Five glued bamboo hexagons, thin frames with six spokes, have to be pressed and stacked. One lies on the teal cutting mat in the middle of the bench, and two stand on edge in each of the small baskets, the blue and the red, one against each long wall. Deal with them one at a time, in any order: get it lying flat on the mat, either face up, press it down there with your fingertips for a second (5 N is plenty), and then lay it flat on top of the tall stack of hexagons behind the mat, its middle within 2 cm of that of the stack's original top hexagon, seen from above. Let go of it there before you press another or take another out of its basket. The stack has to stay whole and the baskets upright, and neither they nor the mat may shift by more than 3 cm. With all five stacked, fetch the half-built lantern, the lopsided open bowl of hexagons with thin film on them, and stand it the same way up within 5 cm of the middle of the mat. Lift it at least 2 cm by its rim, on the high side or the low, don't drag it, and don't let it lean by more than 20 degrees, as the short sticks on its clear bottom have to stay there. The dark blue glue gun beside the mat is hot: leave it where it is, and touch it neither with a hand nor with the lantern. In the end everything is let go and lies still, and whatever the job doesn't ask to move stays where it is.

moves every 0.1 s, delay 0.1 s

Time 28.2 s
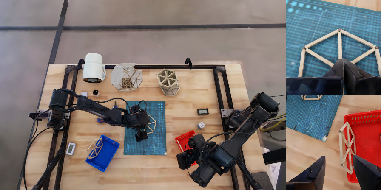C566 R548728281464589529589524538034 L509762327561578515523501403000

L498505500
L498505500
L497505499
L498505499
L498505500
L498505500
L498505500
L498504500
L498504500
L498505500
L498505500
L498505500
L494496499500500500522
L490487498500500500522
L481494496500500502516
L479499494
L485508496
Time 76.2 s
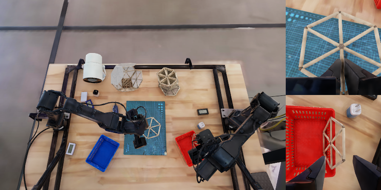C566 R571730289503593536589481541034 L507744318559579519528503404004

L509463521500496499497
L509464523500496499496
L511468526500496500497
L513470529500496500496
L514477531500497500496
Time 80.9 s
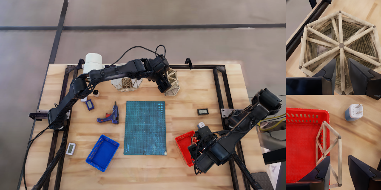C566 R574741295504593537589480541013 L531729381553579531549501413015

L497489498
L498492499
L499494498
L499494498
L499494499
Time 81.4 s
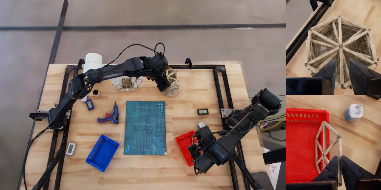C566 R574741295504593537589480541004 L530725380553579531549501413015

L499494499
L498495499
L499497500
hold
hold
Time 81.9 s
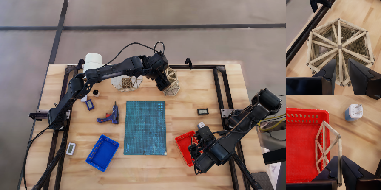C566 R574741295504593537589480541004 L530722380553579531549501413015

hold
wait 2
R495487498
R490473496
R490473496
R488474496498497502496
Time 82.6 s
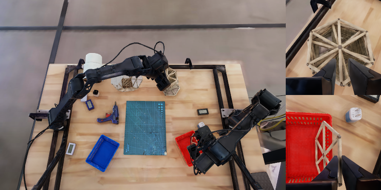C566 R571733294504593537589480541004 L530722380553579531549501413015

R485471495495493504496
R484470494494492505496
R481479499494491505496 L491497500503500504518
R477487504494491505496 L482492501505501508518
R473494508494490505496 L476489501507502511512
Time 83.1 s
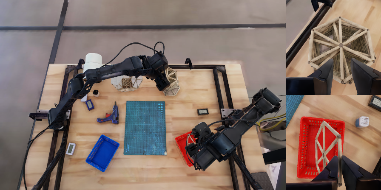C566 R562722293493596528583491554004 L526721380549581533548506413031

R471496509493490506496 L475488501507503512500
R470500511493490506496 L474488502507503512500
R469503513493490506496 L473488502507503512500
R468504514493490506496 L473488501508502512500
R468504514493490506496 L473489502508502513500
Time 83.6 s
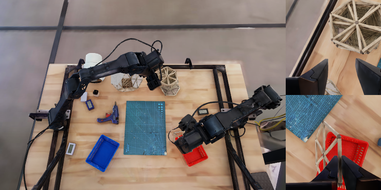C566 R547722299480597513573506568004 L513715381534585541540526412033

R468505514494490506496 L473491501508503513500
R468505514494490506496 L472492501508503512500
R468505514493490506496 L471494502508503512500
R469504514493490506496 L471496502507503513500
R469505514493490505496 L471497501507503513500
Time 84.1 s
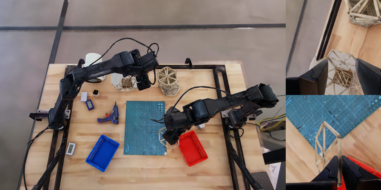C566 R532725306470595497560522577004 L500711382518584551528545415033

R469505512493490506496 L471498501508502513500
R470508512493490506496 L471500502508502513500
R471509512493490506496 L471501502508503513500
R472510512493490506496 L472502501507503512500
R473511511493490506496 L474503501506502511500
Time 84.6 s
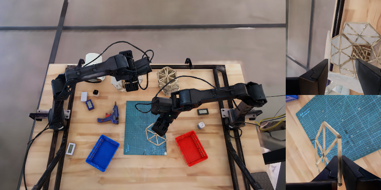C566 R517729312463590479544537582004 L485711383503579561512561421033

R477516509493490506496 L478502502506502510500
R480521507493490506496 L480502502505502509500
R484525505494490505496 L484501501504502507500
R486526505494491505496 L488500500504501505500
R490525504495493504496 L494499500502500502500
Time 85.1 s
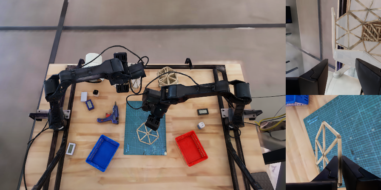C566 R509738315460584464528549583004 L476712384495574567501567426033

R492526504495494504496 L498499500
R496526505501496502496
R499527507506498500496
R501520508513500497496
R502515507517500495496
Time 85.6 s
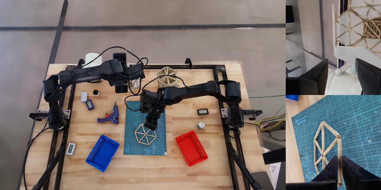C566 R507751319460584463520547586004 L476712384494573568500568427033

R502513506519500495496
R502513506519499495496
R502512507519500495496
R501510507520500495496
R502511507519500495497
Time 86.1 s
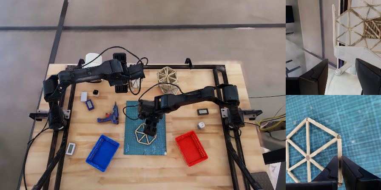C566 R508758321468595493521514597004 L476712384494573568500568427033

R502510507517500495497
R502511506511501497496
R501511503505501499496
R501508502502500499514
R500504501501500499510
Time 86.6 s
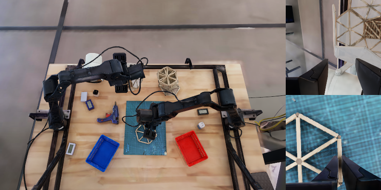C566 R509763323473596509521497598005 L476712384494573568500568427033

R500500500500500500507
R499497500
R500494499500500501500
R499491497501500503500
R499492497501500503500
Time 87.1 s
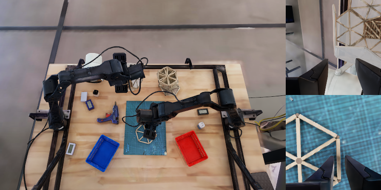C566 R508761323471595510521497598013 L476712384494573568500568427033

R499494498
R499495499500500502500
R499495499
R499495498501500502500
R499495498501500502500
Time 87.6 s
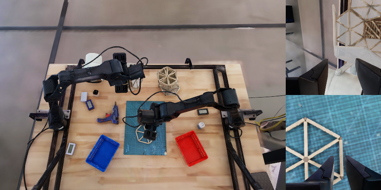C566 R508759322468594510521496598013 L476711384494573568500568427033

R500497499
hold
hold
hold
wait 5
R497501489500500500486
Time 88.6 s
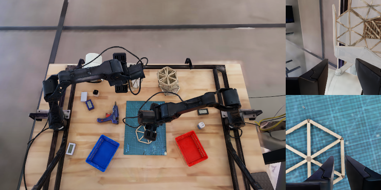C566 R508758322467594511521496598013 L476711384494573568500568427033

R494501479500500501486
R494501476500500500495
R497501488
R498504492
R498506491
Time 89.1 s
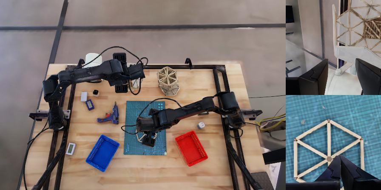C566 R506758315467594511521496598000 L476711384494573568500568427033

R498506489
R498504493
R499506497
R500506499
R500506500
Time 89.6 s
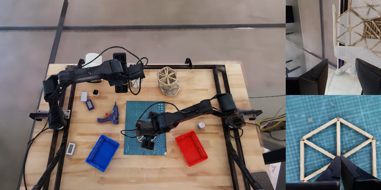C566 R505761311467594511521496598000 L476711384494573568500568427033

R500506501
R500505500
R501506500
R501504500
R501504500
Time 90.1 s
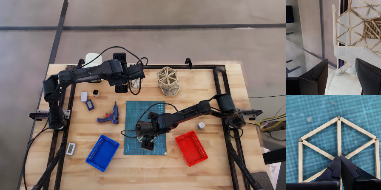C566 R504763311466593511521496598000 L476711384494573568500568427033

R502504500
R501503500
R502504500
R502503500
R502503500
R502504500
R502504501
R502503500
R502503500
R501503500
R502504501
R501503500
R502503500
R501503500
R502504500
R502503500
R507496499500501500522
R512489498500501499522
R517492496500500499516
R519499495
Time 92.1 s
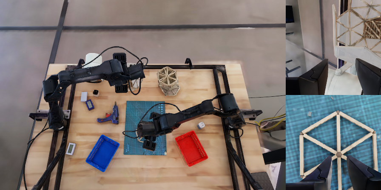C566 R508760311467594512522496597020 L476711384494573568500568427033

R513509497
R505513498
R501508500
R501505500
R500501501500500500479
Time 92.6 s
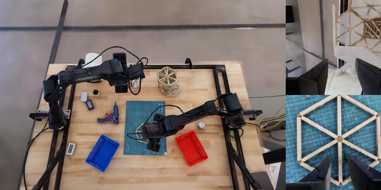C566 R512764310467594511521496598020 L476711384494573568500568427033

R500500500500500500479
R500501500500500500490
hold
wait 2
R502482504
R504464509500501500496
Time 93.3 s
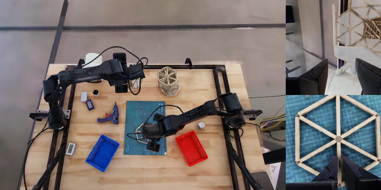C566 R512762310467594511522496597004 L476711384494573568500568427033

R508455521
R514456531
R516456537500501501496
R516456537
R517458539
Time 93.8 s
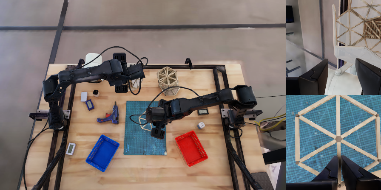C566 R518739325466593512524496597004 L476711384494573568500568427033

R518460541500501500496
R517471538
R514479532
R513484530
R509489520
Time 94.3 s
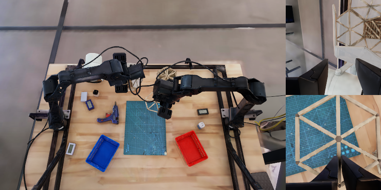C566 R526725343467594512525497597004 L476711384494573568500568427033

R510493522500501500496
R512494527
R515493534
R510495522
R510498522
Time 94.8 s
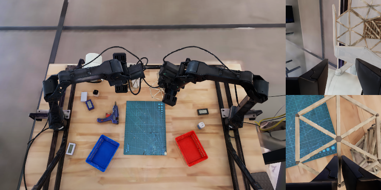C566 R531722355467594512526497597004 L476711384494573568500568427033

R512500527500501500496
R513501531
R510501523
R508500518
R507500515
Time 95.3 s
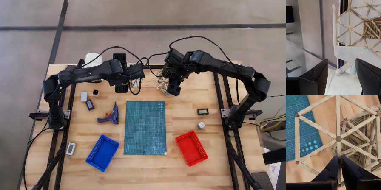C566 R537722367467594512527497596004 L476711384494573568500568427033

R506501514
R505500511
R504500509
R503500507
R502500506
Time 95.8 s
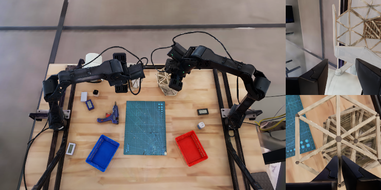C566 R539722373467594512527498596004 L476711384494573568500568427033

R501500504
R502500504
R502500504
R502500505
R501500503
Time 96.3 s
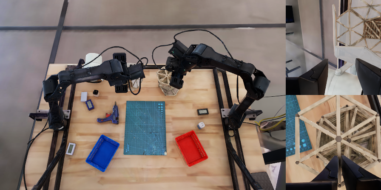C566 R540722375467594511527498596004 L476711384494573568500568427033

hold
hold
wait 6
R502509507 L509501505
R504517513 L518502510500499500500
R504519511 L523504512500498500500
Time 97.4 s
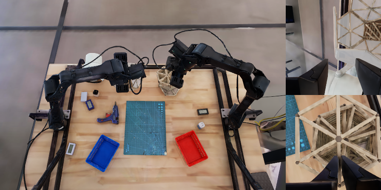C566 R541726378467594511527498596004 L479712385494573568501568427033

R502514506 L522505513
R500508502 L517510514500498501500
R500504500 L512514516
R500501500500501500514 L505518516
R500501500500501500512 L501519516
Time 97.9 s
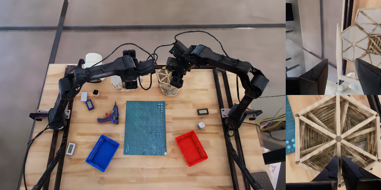C566 R541729379467594511527498596005 L486718393492573568503568427033

R503493499500500500509 L499515511
R505487498 L499509507
R505484499 L499506504
R504488499 L500505504
R503490499 L500503503
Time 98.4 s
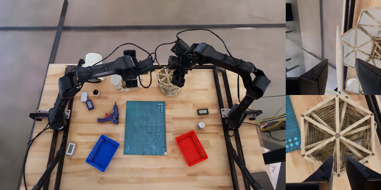C566 R543725378467594511527498596014 L486723396492573568503568427033

R502492499 L500502503
R502495500 L500503502
R501497501 L499504502
L499504503
L499504504
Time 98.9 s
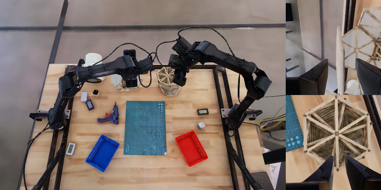C566 R544722378467594511527498596014 L486724397492573568503568427033

L500503504
L500504503
L500502501
hold
L500501500500500500482
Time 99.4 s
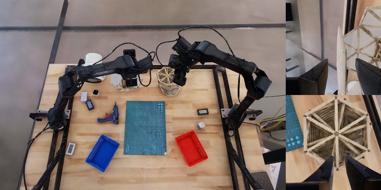C566 R544722378467594511527498596014 L485725399492573568503568427033

L500501500500500500482
L500501500500500500481
L500500500500500500490
L500500500500500500487
L500500501500500500493
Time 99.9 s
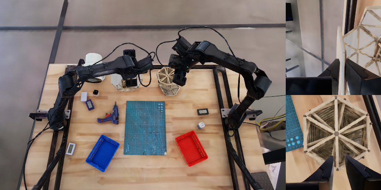C566 R544722378467594511527498596014 L485725399492573568503568427005

hold
hold
hold
hold
R512497491500501499525 L500493500
R524493483500500500525 L500485500500501500498
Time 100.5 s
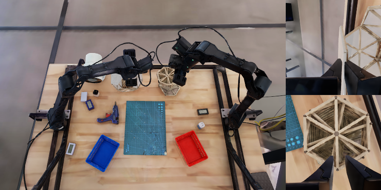C566 R545722377467594511527498596023 L485725399492573567502568427003

R524495484500500500515 L500484500
R523495483 L502484496500504500498
R526494480 L504482492500506500498
R528493479 L504480490501507499498
R528493480 L506487481501507499498
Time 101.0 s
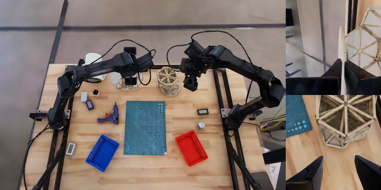C566 R558718368467593512527498596039 L487716396497574568497568426003

R529493479 L510495472500507500498
R528493480 L512499469500507500498
R527494480 L511499469500507500498
R527493480 L511498468500507500498
R526494481 L512498469501507499498
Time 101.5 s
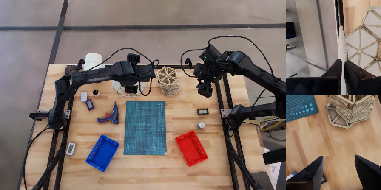C566 R572714358466593512527498596039 L493715381506574567487567427003

R521496485 L512498469501507499498
R517497488 L511499468500507500498
R514497490 L511499469500506500498
R511497492 L511499469501506500498
R509498493 L513500467500507500498
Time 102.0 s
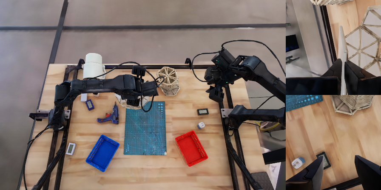C566 R580711352466593512527498596039 L499715364514574566479567429003

R507499494 L512499469500507499498
R503499497 L512498469500507499498
L512500468500507500498
L512500469501506500498
L512500469501506500498
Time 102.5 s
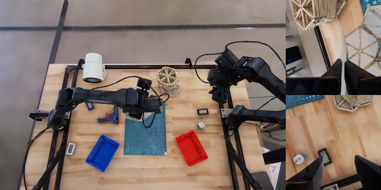C566 R582711350466593512527498596039 L505716348522574564470567433003

L512500467500507499498
L511500469500507499498
L512501468500507500498
L512501470500507500498
L510499474500506499498
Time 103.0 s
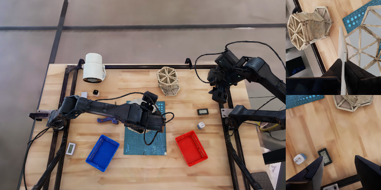C566 R582711350466593512527498596039 L511717332529574561462568437003

L507504480500506499498
L506508484500506500498
L504509489501506500498
L503507494500505500498
L501508499500503500498
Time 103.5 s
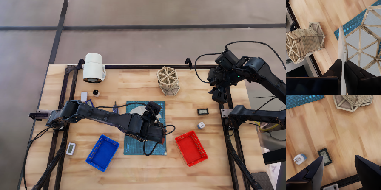C566 R582711350466593512527498596039 L513721324536574558456568441003

L500506501500502499498
L500505501
L500503500
L500503501
L500504501
